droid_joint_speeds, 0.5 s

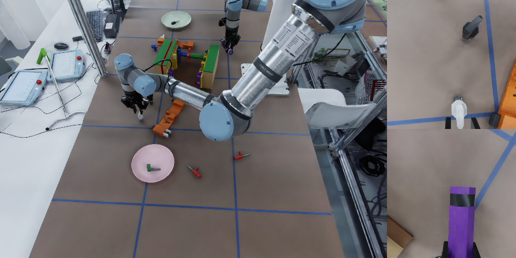R joints 10 -81 122 -86 96 144, 202 -215 55, 0 0 -100, -89 -46 0, 31. L joints -58 -130 -68 -102 -128 53, 688 355 101, 1 -1 -100, -99 10 -1, 29. Camera 377 1112 1026, 3 -58 -82, -100 -4 0

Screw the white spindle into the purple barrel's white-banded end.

[0.00, 0.00, 0.00, 0.00, 0.00, 0.00, 1.00, 0.01, -0.01, 0.05, -0.03, -0.01, 0.01, 0.66]
